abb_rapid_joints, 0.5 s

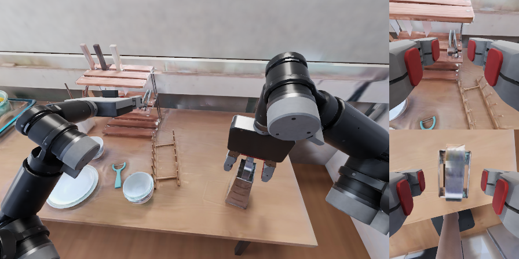R joints -31 108 -153 84 40 -122 -82, 424 -179 191, 18 -8 -98, -37 -93 1, 106. L joints -119 -102 136 -107 25 90 -37, 680 246 306, 86 -8 -51, -9 -100 0, 57. Torso joints 84. Base. Camera 78 -1 741, 71 0 -71, -1 -100 0
T_ROB_R: MoveAbsJ [-30.7,108.0,-152.8,84.4,39.8,-122.0,-81.5], vmax, fine, tool0;
T_ROB_R: g_MoveTo 106.0;
T_ROB_L: MoveAbsJ [-119.5,-101.9,135.7,-107.4,24.9,89.8,-36.6], vmax, fine, tool0;
T_ROB_L: g_MoveTo 56.9;
Set_torso [84.5];
Set_base [0.0,0.0,0.0];

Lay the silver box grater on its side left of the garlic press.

T_ROB_R: MoveAbsJ [-35.9,108.5,-152.9,85.3,34.1,-122.0,-83.0], vmax, fine, tool0;
T_ROB_L: g_MoveTo 59.6;
